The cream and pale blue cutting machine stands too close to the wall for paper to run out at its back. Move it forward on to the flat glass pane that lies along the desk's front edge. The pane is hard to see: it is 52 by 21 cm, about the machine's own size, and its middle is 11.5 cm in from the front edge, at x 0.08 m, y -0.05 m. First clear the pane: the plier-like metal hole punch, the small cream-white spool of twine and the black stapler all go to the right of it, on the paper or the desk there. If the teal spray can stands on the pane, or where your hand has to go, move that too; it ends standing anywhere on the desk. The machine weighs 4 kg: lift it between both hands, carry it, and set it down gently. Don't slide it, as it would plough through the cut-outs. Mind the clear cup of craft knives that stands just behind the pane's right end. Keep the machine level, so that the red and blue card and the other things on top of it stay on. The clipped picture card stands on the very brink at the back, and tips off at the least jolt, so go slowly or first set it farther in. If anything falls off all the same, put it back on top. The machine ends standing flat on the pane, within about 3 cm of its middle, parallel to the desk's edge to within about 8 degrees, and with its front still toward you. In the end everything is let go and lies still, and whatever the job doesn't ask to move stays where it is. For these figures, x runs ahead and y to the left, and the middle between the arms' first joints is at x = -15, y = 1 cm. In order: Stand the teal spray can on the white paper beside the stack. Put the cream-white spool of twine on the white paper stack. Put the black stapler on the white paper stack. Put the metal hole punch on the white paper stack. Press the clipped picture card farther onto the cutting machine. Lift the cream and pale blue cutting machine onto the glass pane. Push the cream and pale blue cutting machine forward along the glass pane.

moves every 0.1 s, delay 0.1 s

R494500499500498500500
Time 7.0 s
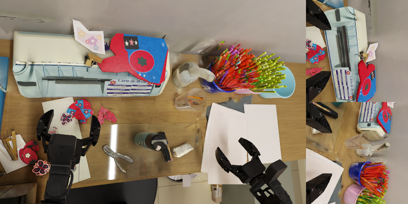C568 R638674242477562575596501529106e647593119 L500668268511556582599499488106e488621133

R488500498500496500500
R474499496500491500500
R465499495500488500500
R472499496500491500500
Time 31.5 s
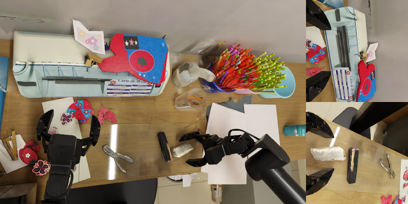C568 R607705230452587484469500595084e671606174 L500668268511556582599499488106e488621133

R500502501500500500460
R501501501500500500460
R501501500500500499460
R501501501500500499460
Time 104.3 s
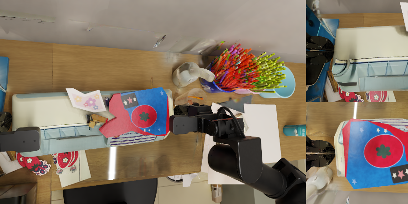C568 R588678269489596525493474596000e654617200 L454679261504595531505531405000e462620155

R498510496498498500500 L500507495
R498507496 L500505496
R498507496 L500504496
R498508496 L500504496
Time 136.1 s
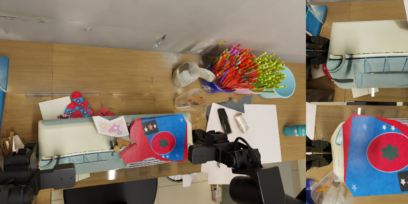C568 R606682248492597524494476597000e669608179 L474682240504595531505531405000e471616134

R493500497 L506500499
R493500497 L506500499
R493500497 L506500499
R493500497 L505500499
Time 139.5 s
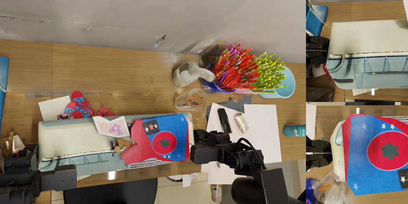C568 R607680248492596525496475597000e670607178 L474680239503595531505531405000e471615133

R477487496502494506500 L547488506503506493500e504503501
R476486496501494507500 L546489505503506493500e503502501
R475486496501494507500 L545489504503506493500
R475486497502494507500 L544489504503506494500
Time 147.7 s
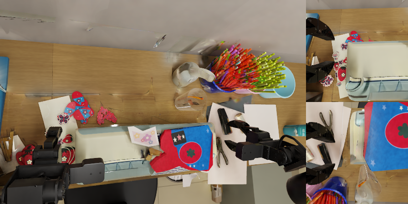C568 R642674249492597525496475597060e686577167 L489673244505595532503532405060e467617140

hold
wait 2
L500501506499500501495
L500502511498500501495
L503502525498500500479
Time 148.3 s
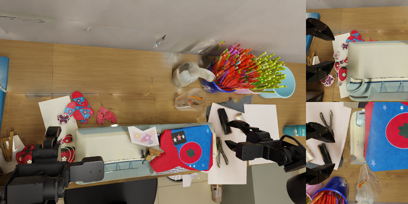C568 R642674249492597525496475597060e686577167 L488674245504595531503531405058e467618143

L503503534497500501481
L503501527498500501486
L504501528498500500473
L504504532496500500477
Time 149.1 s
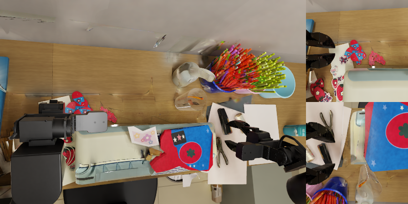C568 R642674249492597525496475597060e686577167 L489678268501598521504521402011e470627172

L505516529497500501493
L506522528497500500500
L507522525
L507523521498501500500
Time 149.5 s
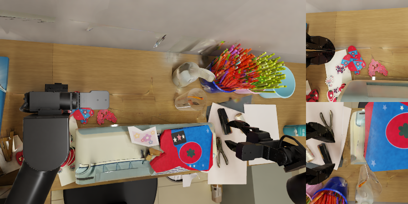C568 R642674249492597525496475597060e686577167 L490686279500599516504516401000e472626185

L506523516
L506520513499500500500
L505514509
L505512506e500497509
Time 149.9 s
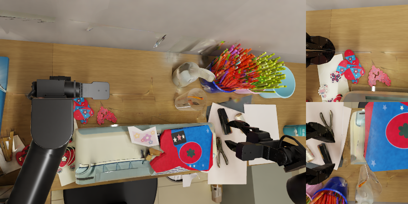C568 R642674249492597525496475597060e686577167 L491695285499599514504514401000e476626191

L503511504e498497507
L501510503
L502509503
L504508502
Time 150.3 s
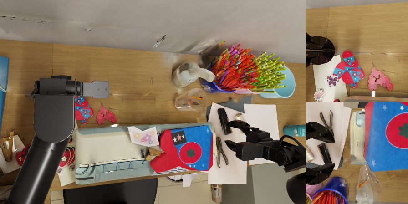C568 R642674249492597525496475597060e686577167 L491699286499599514504514401000e476626194

L504505502499501500500
L504505502
L504506502
L504506500
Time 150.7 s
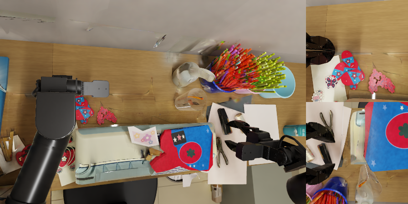C568 R642674249492597525496475597060e686577167 L491702287498599513504513401000e477625195

L504503501
L504500501
L504499501
L504499501
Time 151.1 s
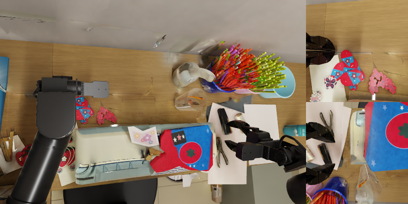C568 R642674249492597525496475597060e686577167 L491703286498599513504513401000e477626195

L504499501
L503500501
L502500501
hold
hold
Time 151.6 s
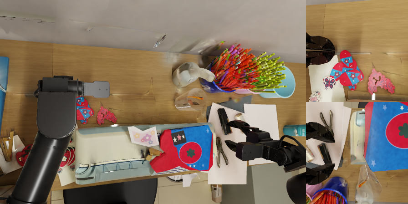C568 R642674249492597525496475597060e686577167 L492703287499599513504513401000e477625195

hold
L500501500499502500500
L500503500498504500500
L497507501496509501500
L497509500494513501500
L496510501494513502500
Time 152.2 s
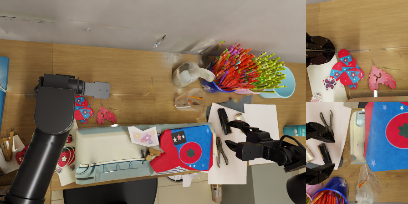C568 R642674249492597525496475597060e686577167 L493705287500600510494510401000e477624198

L496509501494511502500
L497506501496507501500
L497505501498504501500
L497507500498504501500
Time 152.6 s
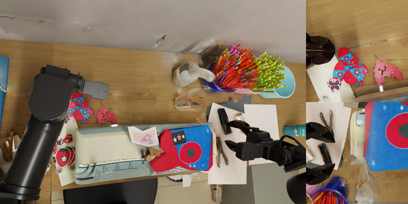C568 R642674249492597525496475597060e686577167 L492708287500600503481503402000e476621204

L498505499498503500500
L499504500
L500505500
L500505499
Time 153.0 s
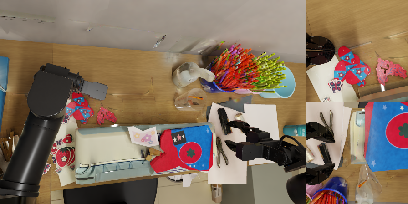C568 R642674249492597525496475597060e686577167 L491710287500600502478502402000e476621205

L501503499
L500503498
L500503498
L500503498
L500503497
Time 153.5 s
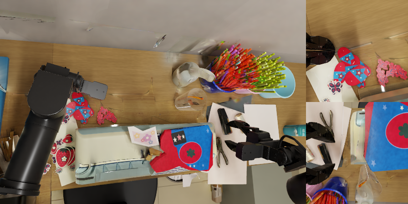C568 R642674249492597525496475597060e686577167 L491710288500600502478502402000e476621206

L500503497
L500503497
L500503497
L500503497
L500503497
L500503497
L500503497
L500503497
L500503497
L501503497
L503502497
L506502497
L509501497
L511501498
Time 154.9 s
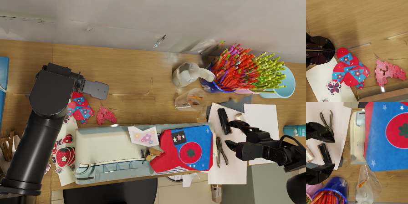C568 R642674249492597525496475597060e686577167 L493710288500600502478502402000e477621206

L511501499
L511501500
L509501501500502501500
L509501500500505501500
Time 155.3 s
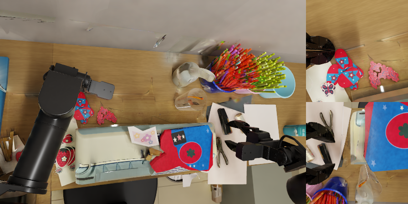C568 R642674249492597525496475597060e686577167 L497710288500600502477502403000e479621207

L510501499499507500500
L510501498499511500500
L510501497500513500500
L506501495500515501500
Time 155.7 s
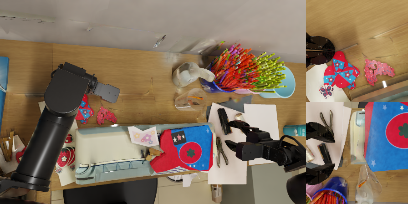C568 R642674249492597525496475597060e686577167 L502710288500600502466502406000e479620208

L505501493500517501500e488494504
L504501491500516500500e488494503
L502501490499515501500
L501501492499510501500
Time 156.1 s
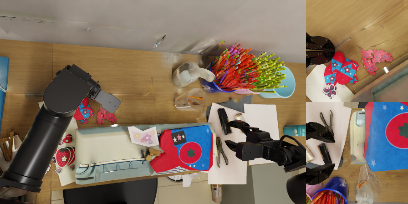C568 R642674249492597525496475597060e686577167 L504710286500600502446502416000e476619209

L500501495500507501500
L498499498500504500500
L497497500
L493488503
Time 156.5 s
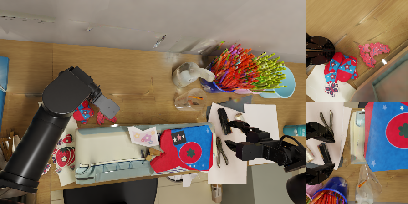C568 R642674249492597525496475597060e686577167 L505710285500600502439502421000e474618209

L491479506
L488470509
L487466509
L488473508
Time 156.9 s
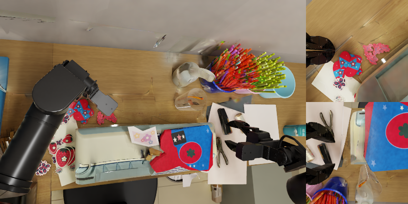C568 R642674249492597525496475597060e686577167 L502701286500600501438501421000e471617209

L492482506
L496491502
L497496501
L498499500
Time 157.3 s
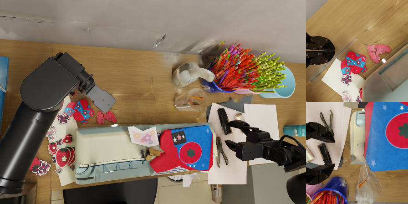C568 R642674249492597525496475597060e686577167 L499695288500600502438502421000e469615209

L498500500
L498500500
L498500500
hold
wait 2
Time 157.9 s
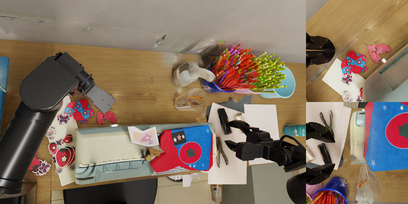C568 R642674249492597525496475597060e686577167 L499695288500600502438501421000e468615209

hold
L499496499500500500514
L498491498500500500509
L496482498500500500529
L494476497500500500523
L494472497501499500539
